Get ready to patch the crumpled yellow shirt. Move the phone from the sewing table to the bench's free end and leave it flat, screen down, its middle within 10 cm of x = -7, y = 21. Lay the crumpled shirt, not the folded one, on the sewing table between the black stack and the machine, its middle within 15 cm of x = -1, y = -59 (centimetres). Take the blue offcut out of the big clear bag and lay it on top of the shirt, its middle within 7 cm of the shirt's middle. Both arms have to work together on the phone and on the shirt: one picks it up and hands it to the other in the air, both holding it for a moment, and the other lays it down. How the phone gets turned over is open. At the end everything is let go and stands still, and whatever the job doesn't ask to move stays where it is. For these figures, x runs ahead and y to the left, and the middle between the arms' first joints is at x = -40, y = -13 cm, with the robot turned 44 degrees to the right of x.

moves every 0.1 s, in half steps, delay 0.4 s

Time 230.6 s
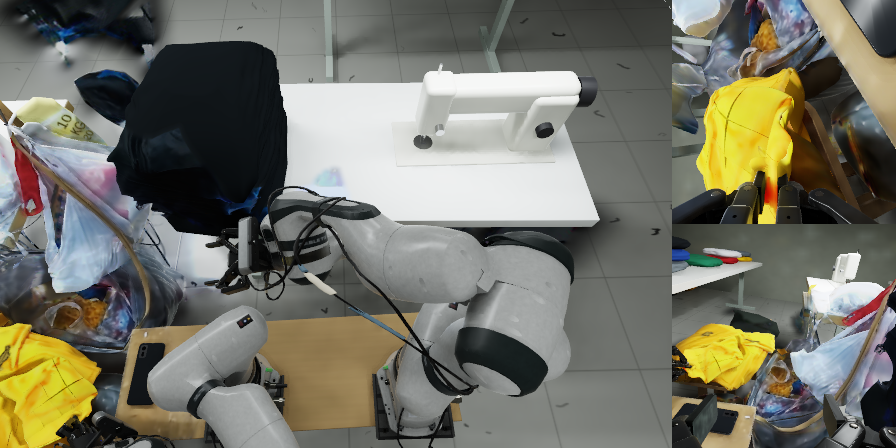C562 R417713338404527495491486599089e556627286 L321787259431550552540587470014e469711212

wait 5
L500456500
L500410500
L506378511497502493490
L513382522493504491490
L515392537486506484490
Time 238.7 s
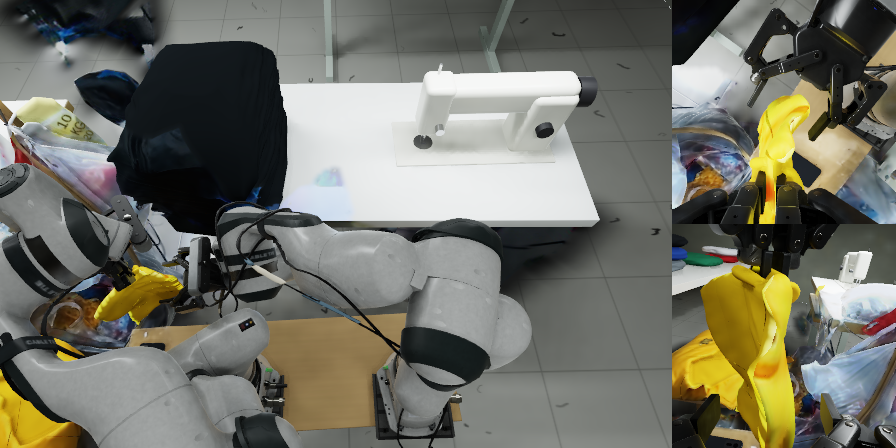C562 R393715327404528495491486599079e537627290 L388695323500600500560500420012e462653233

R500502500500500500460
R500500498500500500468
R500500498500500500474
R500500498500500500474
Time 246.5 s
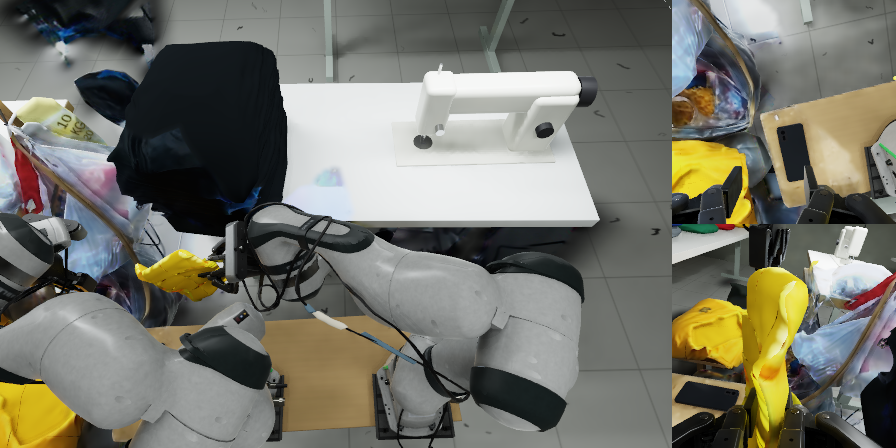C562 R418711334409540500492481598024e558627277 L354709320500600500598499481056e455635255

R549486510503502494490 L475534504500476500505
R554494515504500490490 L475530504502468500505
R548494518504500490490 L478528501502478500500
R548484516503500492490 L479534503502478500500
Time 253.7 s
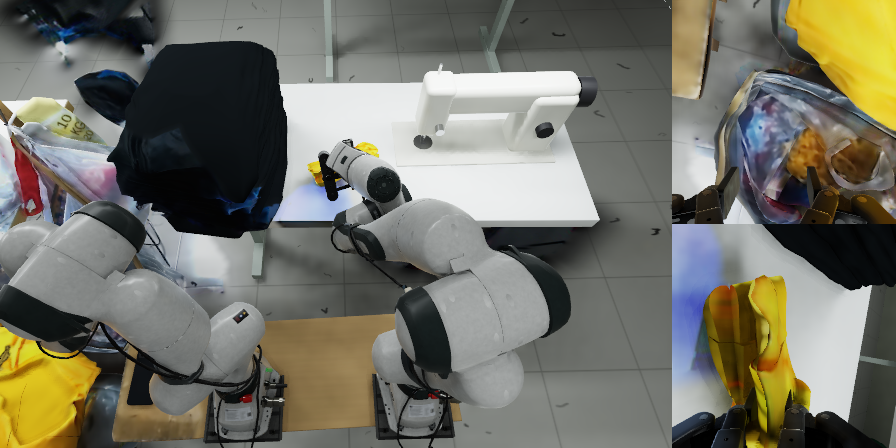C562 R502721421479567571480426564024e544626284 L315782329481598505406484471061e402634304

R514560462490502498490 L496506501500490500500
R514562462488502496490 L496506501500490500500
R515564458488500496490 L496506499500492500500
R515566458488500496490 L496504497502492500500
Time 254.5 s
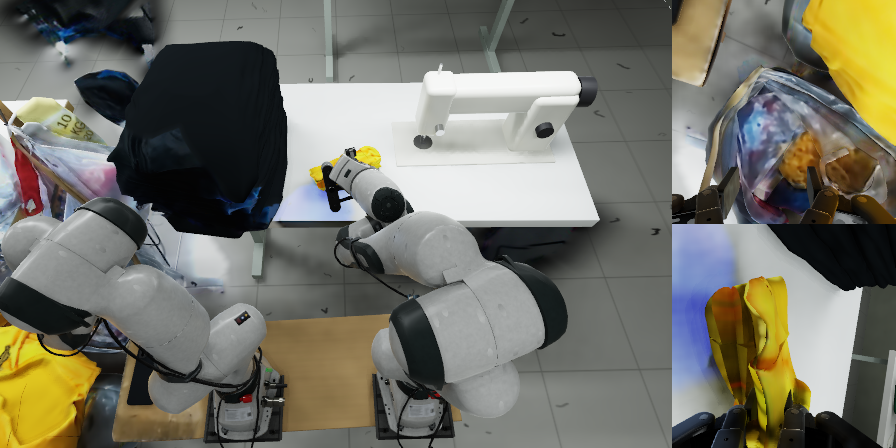C562 R504722417478562575482421559024e542626281 L314783330481598504411484458061e401635306

R511564471484500496490
R511564471484500496490
R511564471484500496490
R511564471485500494490
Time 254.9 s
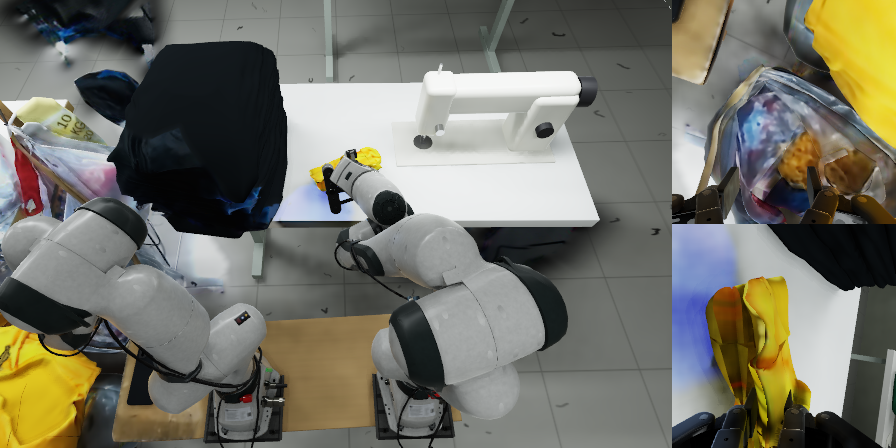C562 R504722416478561576483421559024e542627281 L314783330480598505411484456061e401635306

R500500500500500500490
hold
R500502500
R501508496
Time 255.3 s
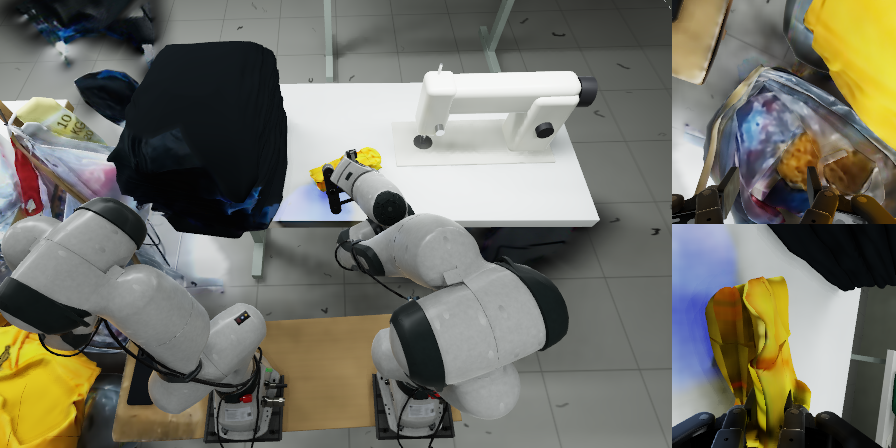C562 R504722416478561576482421559024e542626281 L314783329480598505411484456061e401635306

R500508498
R500508498
R497476518500500500490
R492442539502502500490
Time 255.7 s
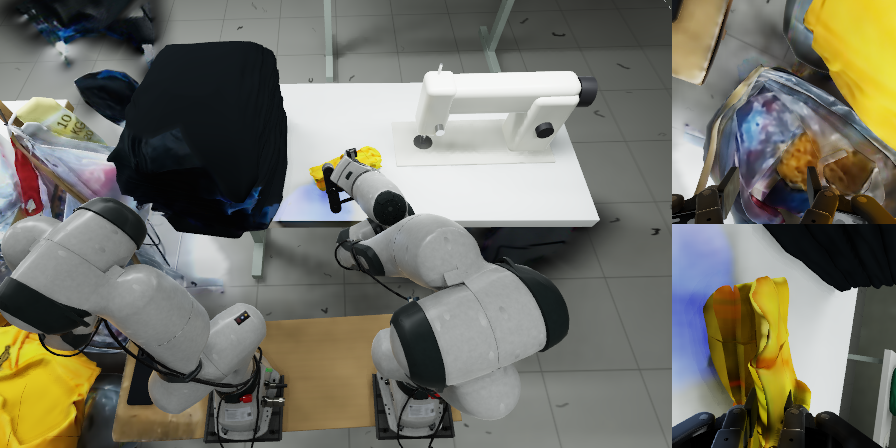C562 R504721416477561576483420558024e542627280 L314783329480598505412484456061e401635306

R490424563506504501490
R487428569506504501490
R489460571506502501490
R490476575508502501490
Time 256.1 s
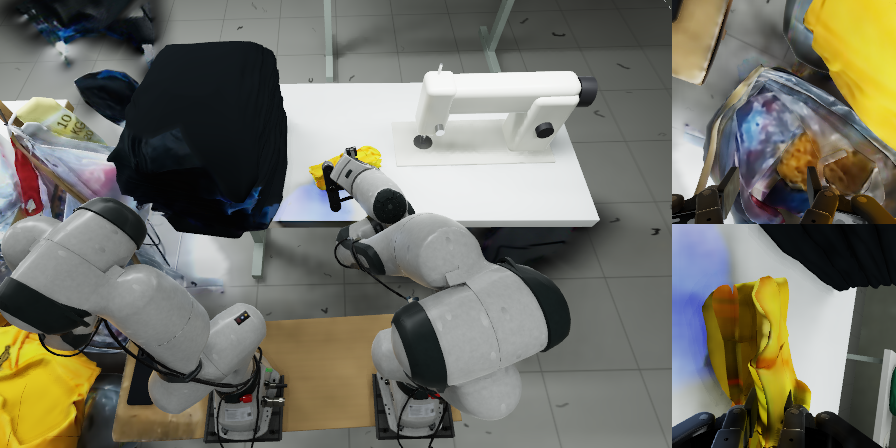C562 R503718418477560576483420558024e542626281 L314783329480598505412484456061e401635306

R490484577508502501490
R493488547506500501490
R492490549506500501490
R493496558506502501490
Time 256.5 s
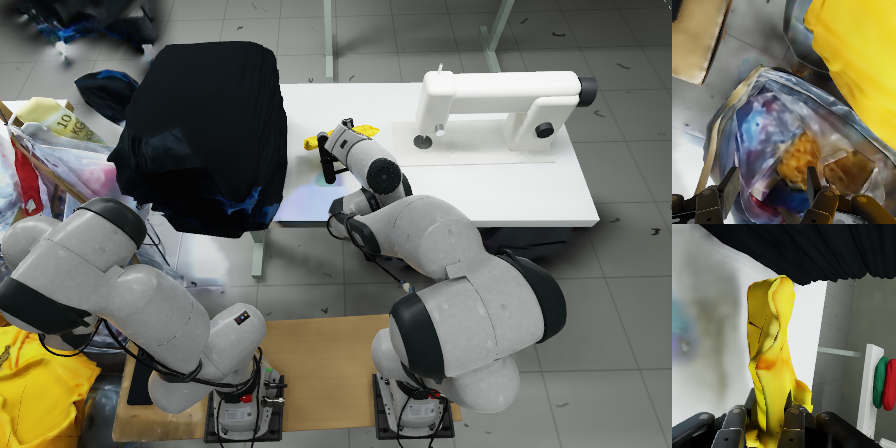C562 R501706431479557579485418555024e542626284 L314783329480598505412484456061e401635306

R490498577508502503490
R491496557506502503490
R494494542506502501490
R493494535
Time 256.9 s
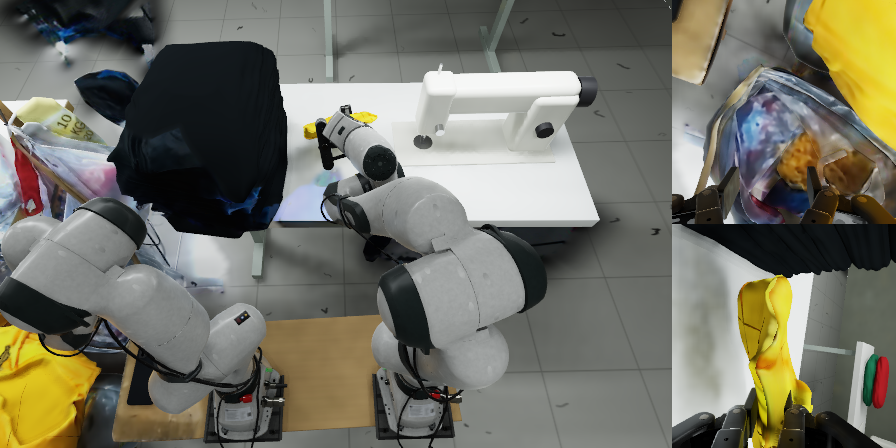C562 R500705442479554582486416552024e539627294 L314783329480598505412484456061e401635306

R494494542506500501490
R500496536
R502500525
R495496519502502502490
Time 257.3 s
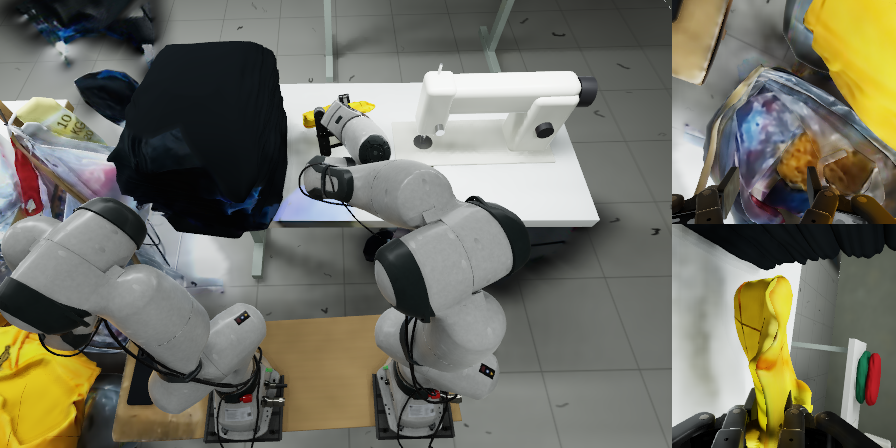C562 R499705452480551583487414550024e539629306 L314783329480598505412484456061e401635306

R495490521
R501498520
R503500519504502501490
R499496518
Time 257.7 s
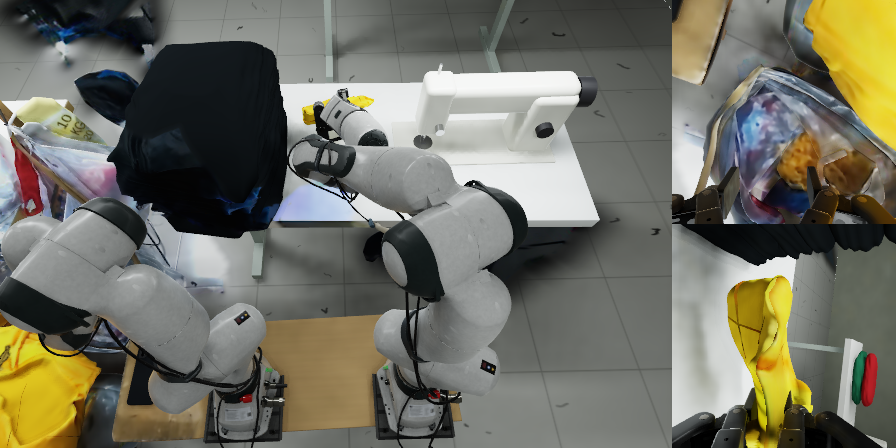C562 R498705458480550584488413548024e541630313 L314783329480598505412484456061e401635306

R500496512
R499496508
R501496504
R501498504
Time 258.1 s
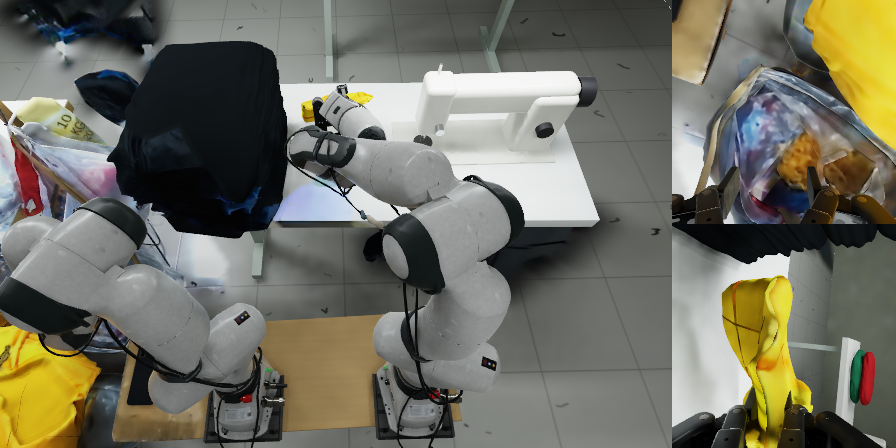C562 R498705461480549585489413547024e541631316 L314783329480598505412484456061e401635306

R501498504
R503496505
hold
hold
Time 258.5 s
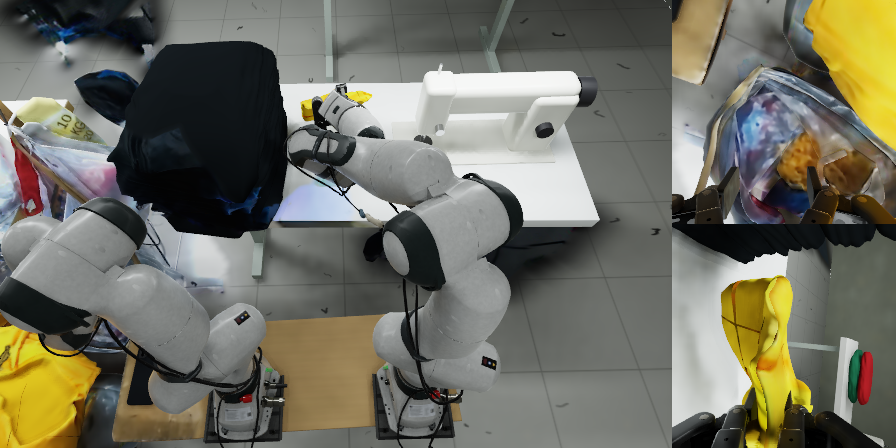C562 R497704462480548585489412547024e542632318 L314783329480598505412484456061e401635306

hold
hold
hold
R503522478
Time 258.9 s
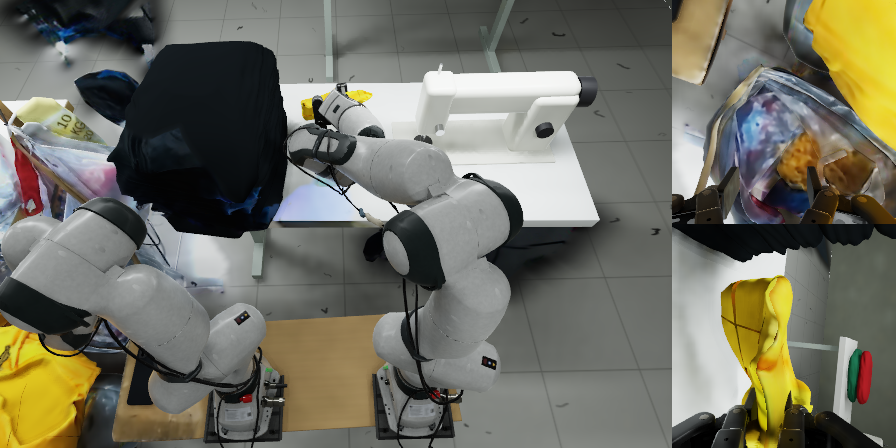C562 R498704462480548586489412547024e542632318 L314783329480598505412484456061e401635306

R504542458
R504540460502500498490
R504530458
R503526454500498502490
R507528457
R508524449496498499490
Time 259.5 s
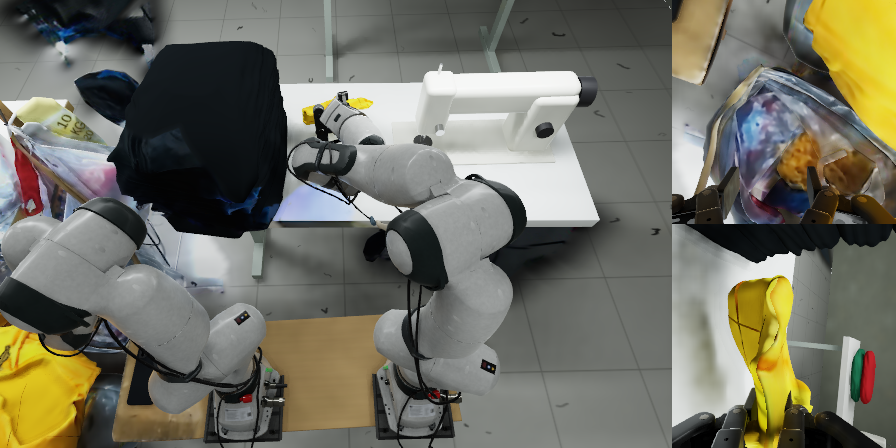C562 R499709458480548586489412547024e543632317 L314783329480598505412484456061e401635306

R502520446494498499490
R506520450494498497490
R508524447494500497490
R506522446492498499490
